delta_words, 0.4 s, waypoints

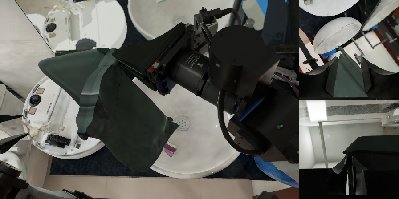R -69 359 242, -78 11 62, 8 99 -6, 9. L -394 636 217, 48 69 54, -14 -55 82, 47. Camera 930, -7 91 41, 100 7 0

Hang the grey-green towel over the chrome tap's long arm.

R down 1 near 1 ccw 1 close 9 L right 1 near 2 tipnear 1 open 1
